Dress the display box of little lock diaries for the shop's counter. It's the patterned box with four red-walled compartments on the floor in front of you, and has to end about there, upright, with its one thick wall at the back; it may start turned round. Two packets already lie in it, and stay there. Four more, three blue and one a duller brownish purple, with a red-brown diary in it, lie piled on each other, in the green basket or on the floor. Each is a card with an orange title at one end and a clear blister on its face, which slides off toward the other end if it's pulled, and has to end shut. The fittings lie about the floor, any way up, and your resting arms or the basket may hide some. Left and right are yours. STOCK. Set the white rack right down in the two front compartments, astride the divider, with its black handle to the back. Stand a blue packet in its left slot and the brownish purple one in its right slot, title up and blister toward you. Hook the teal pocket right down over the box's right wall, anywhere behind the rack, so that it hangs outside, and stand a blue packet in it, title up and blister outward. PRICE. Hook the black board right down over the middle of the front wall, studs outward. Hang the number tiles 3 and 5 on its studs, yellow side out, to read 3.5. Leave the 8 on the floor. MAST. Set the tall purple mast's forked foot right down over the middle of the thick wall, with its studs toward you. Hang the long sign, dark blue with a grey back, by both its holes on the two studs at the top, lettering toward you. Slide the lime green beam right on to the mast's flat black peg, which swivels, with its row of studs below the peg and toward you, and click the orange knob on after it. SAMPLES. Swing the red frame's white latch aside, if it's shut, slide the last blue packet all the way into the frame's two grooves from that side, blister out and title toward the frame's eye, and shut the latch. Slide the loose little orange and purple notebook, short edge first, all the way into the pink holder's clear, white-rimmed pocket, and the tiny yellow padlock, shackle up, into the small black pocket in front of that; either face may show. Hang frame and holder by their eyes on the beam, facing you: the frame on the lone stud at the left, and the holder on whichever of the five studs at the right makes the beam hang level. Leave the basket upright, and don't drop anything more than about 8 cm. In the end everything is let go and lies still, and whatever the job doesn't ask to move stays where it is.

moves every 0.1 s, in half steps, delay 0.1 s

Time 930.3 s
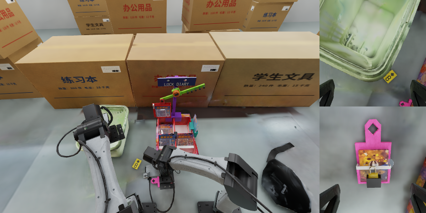C547 R502688305504600500490500599090 L434640330486589543594498535097

R490552504503500503500
R496554501
R496546501
R497540500
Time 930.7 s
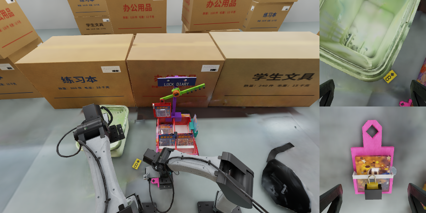C547 R502695305504600500490500599087 L434640330486589543594498535097

R497536500501500501500
R497528500
R500524500
R503524497
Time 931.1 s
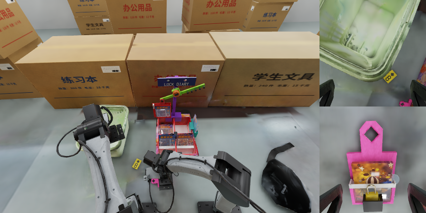C547 R501698305504600500490500599087 L434640330486589543594498535097

R506526497
R506528497
R506528497
R506522497
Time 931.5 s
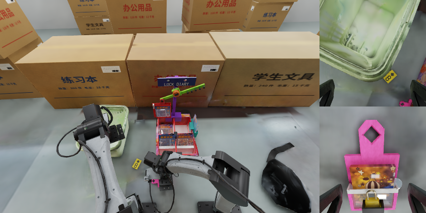C547 R501701305504600500490500599087 L434640330486589543594498535097

R503514497
R503510497
R503510497
R506510497
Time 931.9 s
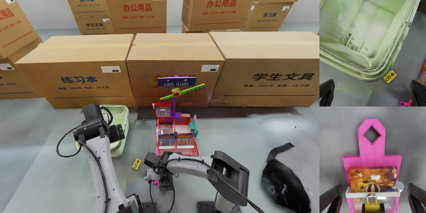C547 R501702305503600501490500599087 L434640330486589543594498535097

R506510497
R506508497
R501504499
hold
